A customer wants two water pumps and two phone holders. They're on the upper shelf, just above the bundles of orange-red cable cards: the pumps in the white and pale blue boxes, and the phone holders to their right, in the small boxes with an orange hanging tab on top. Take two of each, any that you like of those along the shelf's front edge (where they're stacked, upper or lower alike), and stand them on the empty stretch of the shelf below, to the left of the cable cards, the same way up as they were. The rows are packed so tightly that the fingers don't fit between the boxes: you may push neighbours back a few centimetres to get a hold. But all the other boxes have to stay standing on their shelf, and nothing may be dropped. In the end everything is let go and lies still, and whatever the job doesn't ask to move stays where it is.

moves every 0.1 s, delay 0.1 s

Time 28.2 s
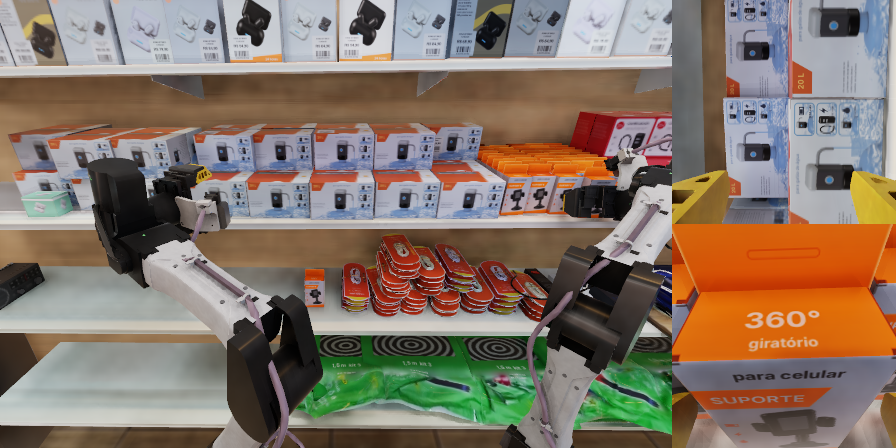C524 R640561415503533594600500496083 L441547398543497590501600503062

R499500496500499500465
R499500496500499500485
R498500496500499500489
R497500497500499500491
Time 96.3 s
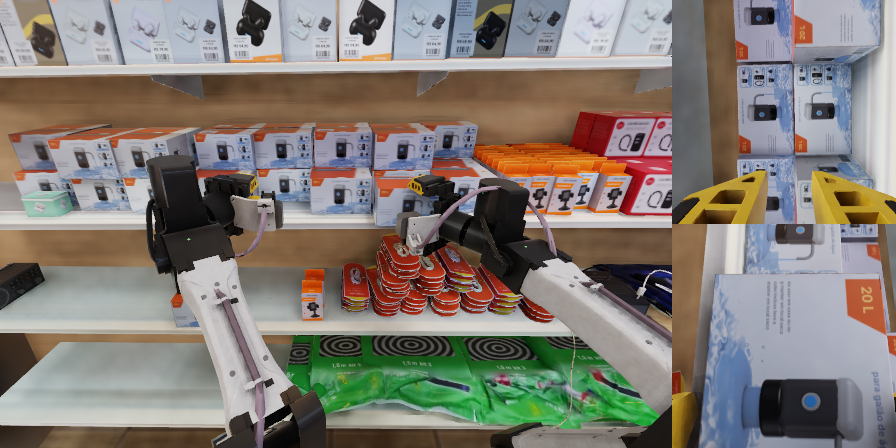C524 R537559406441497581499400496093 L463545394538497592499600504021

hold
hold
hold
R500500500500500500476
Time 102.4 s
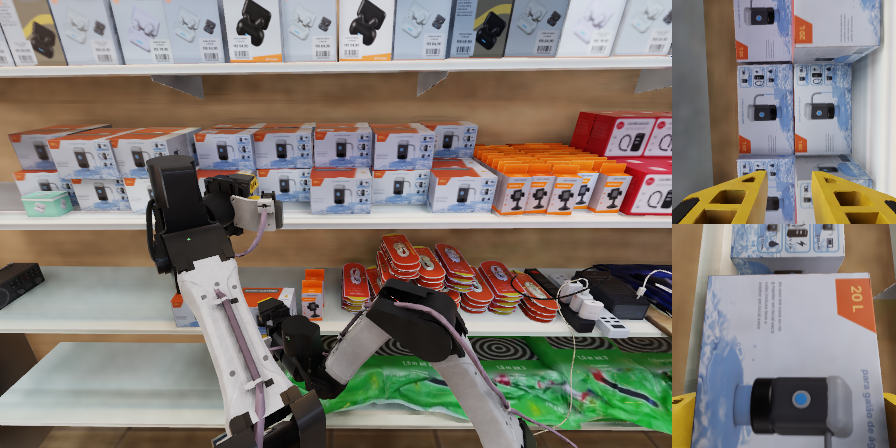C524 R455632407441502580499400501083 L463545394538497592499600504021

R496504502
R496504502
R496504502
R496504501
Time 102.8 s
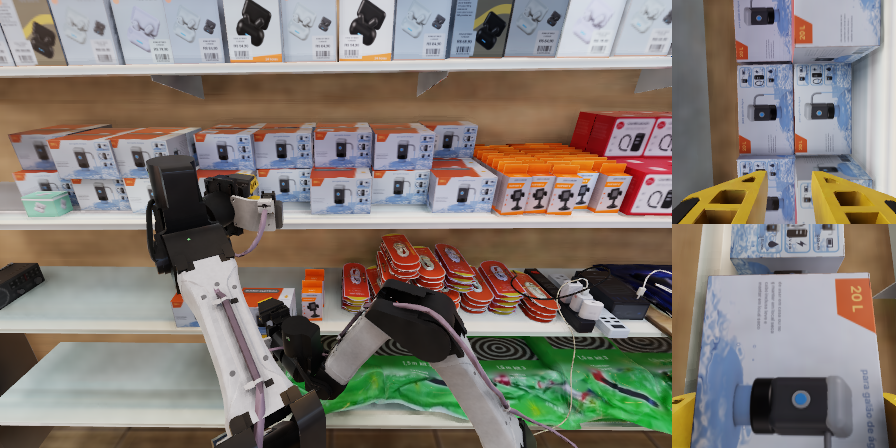C524 R454632407441502580499400501083 L463545394538497592499600504021

R497504501
R499503500
R499503500
R500503500
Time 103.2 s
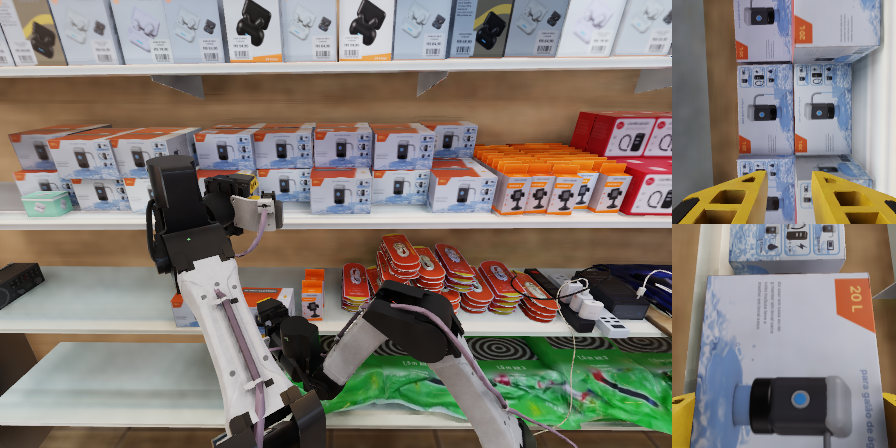C524 R454633408441501580500400501082 L463545394538497592499600504021

R500503500
R500502499
R500502499
R500502499
R500502499
R500502499
R500503499
R500502499
R500502499
R500502499
R500502500
R500502500
R500502499
R500502500
R500502500
R500502500
R500502500500499500514
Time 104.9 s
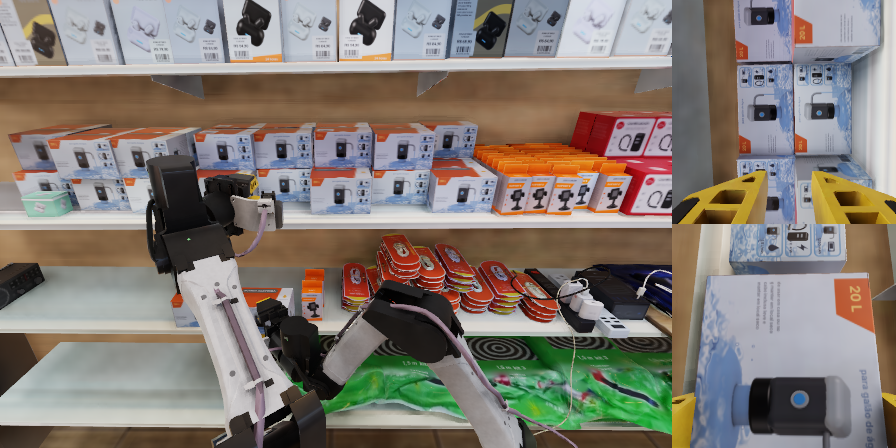C524 R454633408441501580499400500081 L463545394538497592499600504021

R500502500500500500513
R500501500500500500510
R500497500
R500497500499500503500
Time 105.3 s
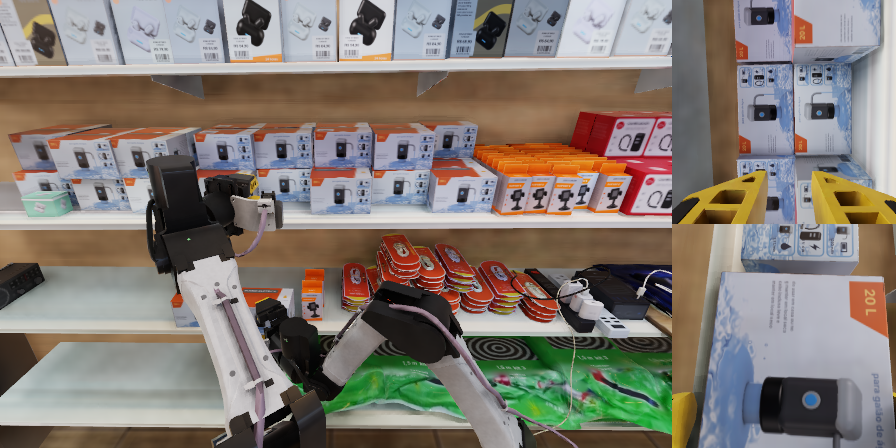C524 R454634408441502581496400499093 L463545394538497592499600504021

R500497500
R500487495506500501500
R499478490513500499500
R499479487519500495500
R499485487521501492500
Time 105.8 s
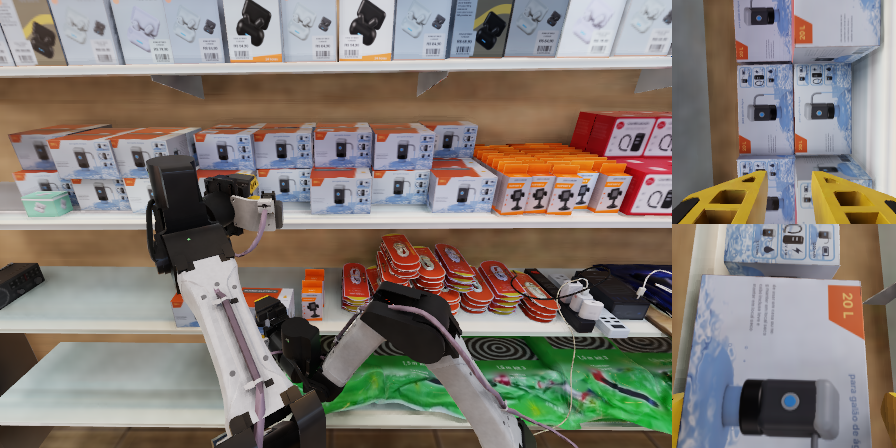C524 R453631407440496580497400493093 L463545394538497592499600504021

R499493486521502490500
R498498486521502490500
R499509487515502493500
R499519487510502494500
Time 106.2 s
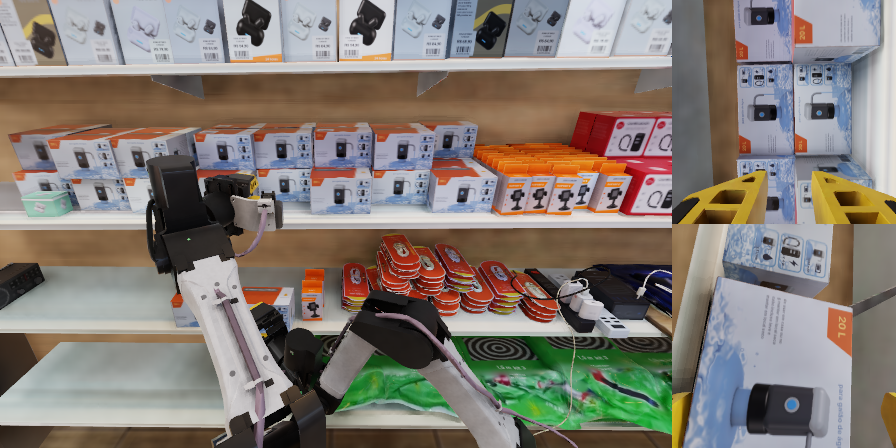C524 R453632404440485578489404474093 L463545394538497592499600504021

R504523489499501500500
R509525491490500504500
R511519503482500508500
R509514514477500511500
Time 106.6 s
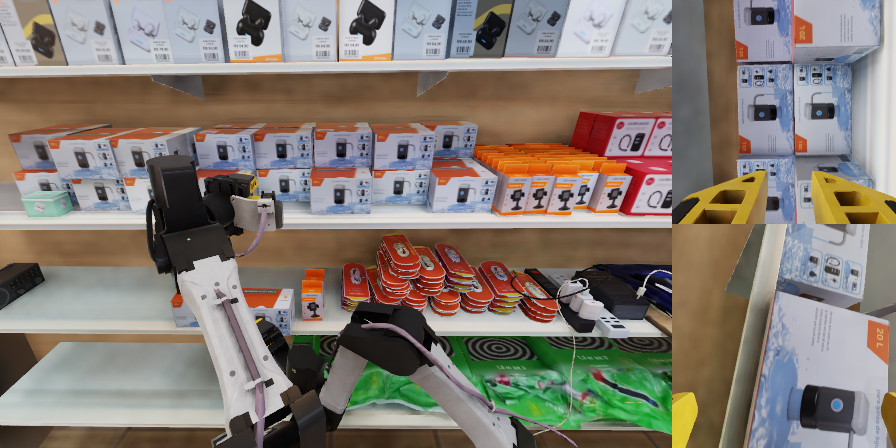C524 R453641402439489579485405474093 L463545394538497592499600504021

R505505527475500512500
R504491539476501515500
R501474536482502517500
R498460530489503519500
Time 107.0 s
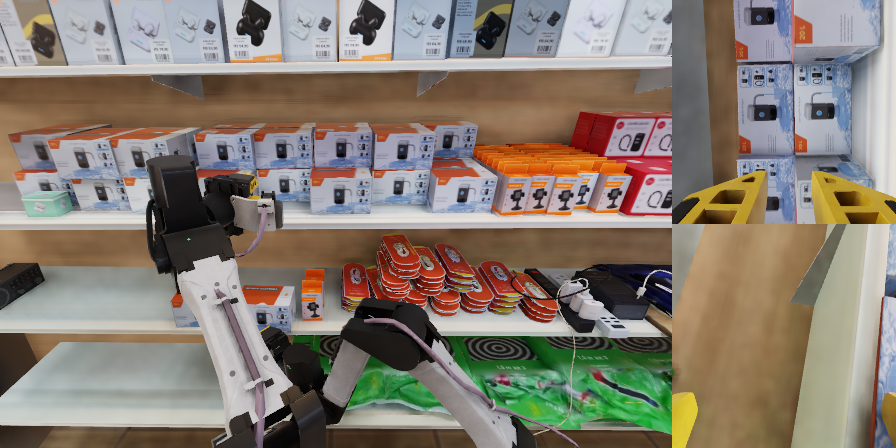C524 R455655407439512578482402501093 L463545394538497592499600504021

R500451511495504517500
R505444499499507515500
R508440490502508514500
R508427484504507512500
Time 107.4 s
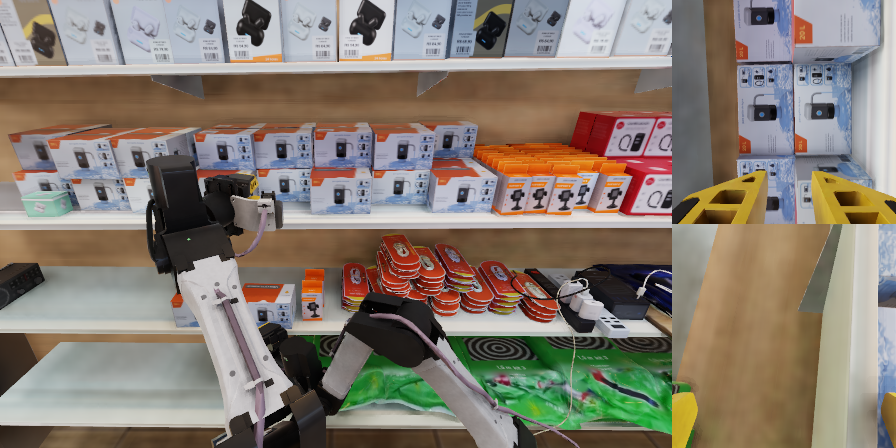C524 R454652407437514577489401509093 L463545394538497592499600504021

R504424479504504509500
R506417480504502507500
R510409484505502508500
R511429491505503507500
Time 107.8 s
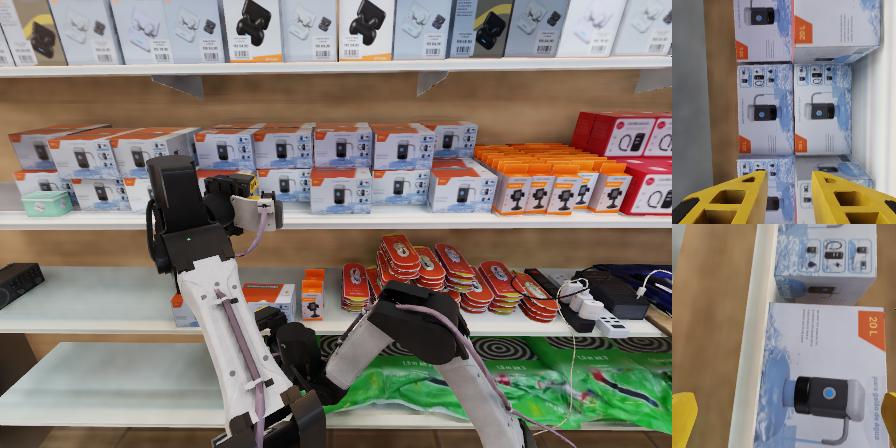C524 R454634402439510579493401507093 L463545394538497592499600504021

R517435486504502506500
R523440480502502503500
R525438478502501504500
R524433480503501508500
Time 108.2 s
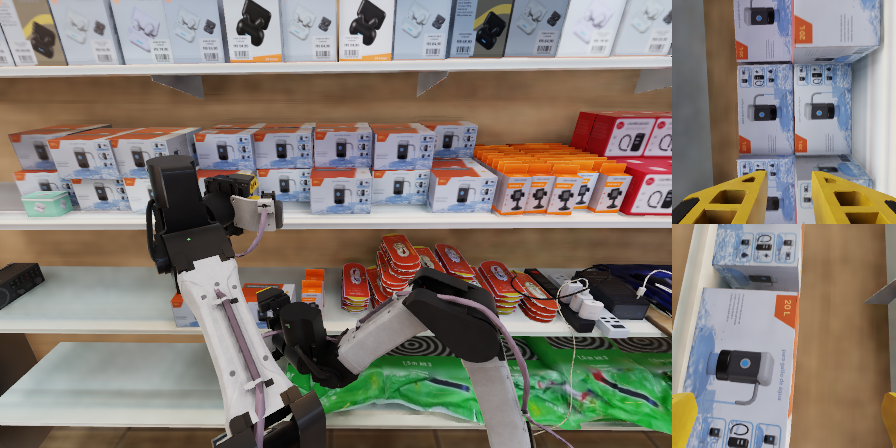C524 R459620398440509580492400506093 L463545394538497592499600504021

R518452487503501507500
R512474492502501504500
R507487494
R506489494
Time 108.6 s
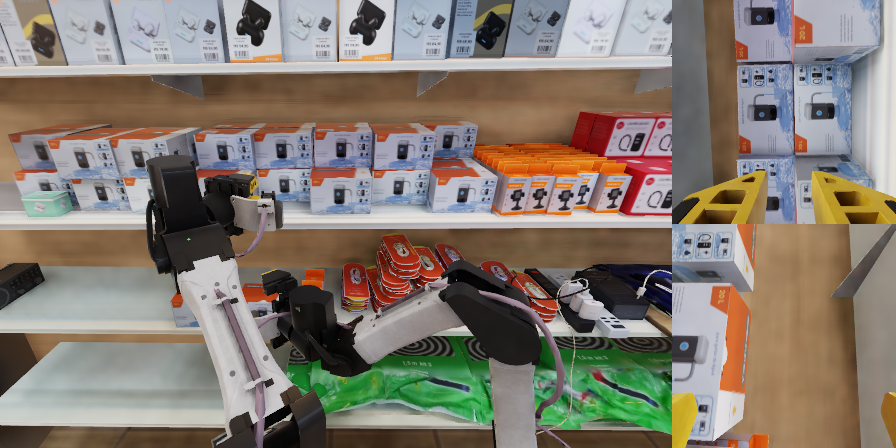C524 R462608396440505580497400504093 L463545394538497592499600504021

R506487494
R506487494
R505486496501501503500
R504487498501501503500
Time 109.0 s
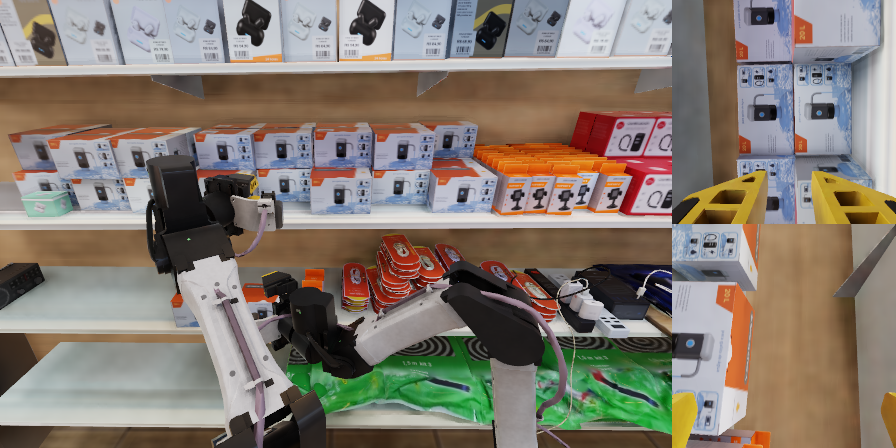C524 R463608395440505580496400504093 L463545394538497592499600504021

R503492499
R501497500
hold
hold
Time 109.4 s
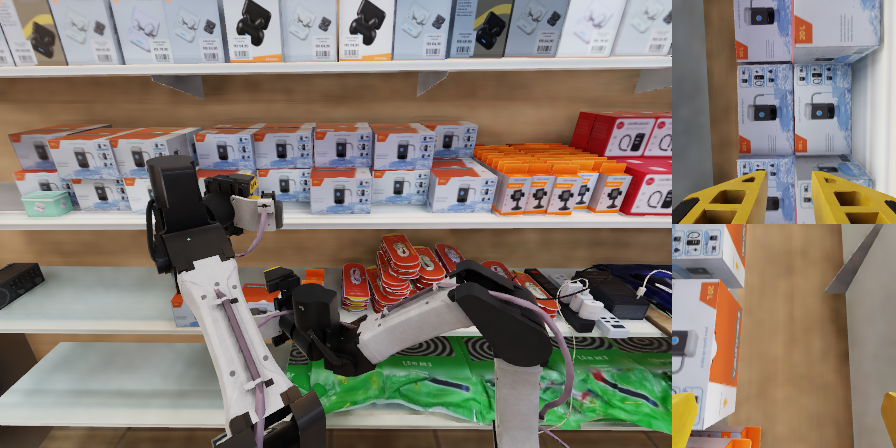C524 R464605394441503581499400503093 L463545394538497592499600504021

hold
hold
hold
hold
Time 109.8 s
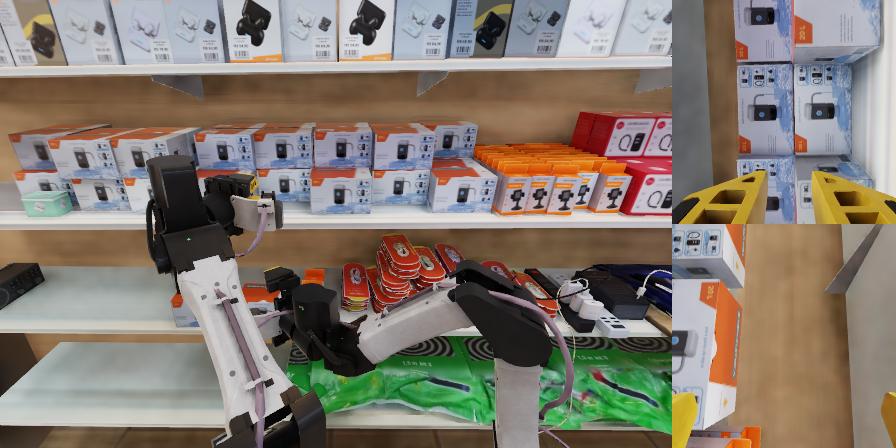C524 R464605394441503581499400503093 L463545394538497592499600504021

hold
hold
hold
hold
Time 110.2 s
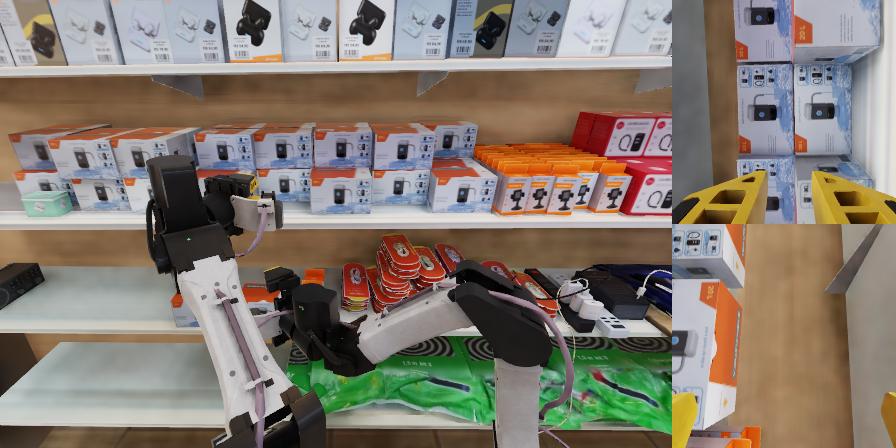C524 R464605394441503581499400503093 L463545394538497592499600504021

hold
hold
hold
hold
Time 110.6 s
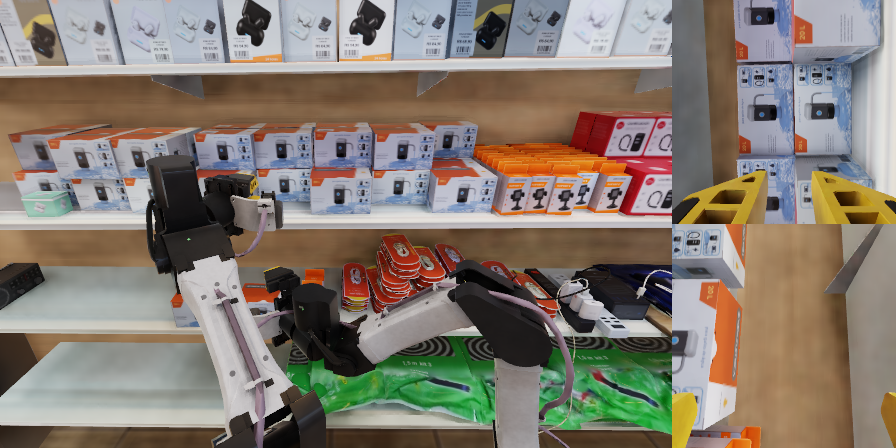C524 R464605394441503581499400503093 L463545394538497592499600504021

done
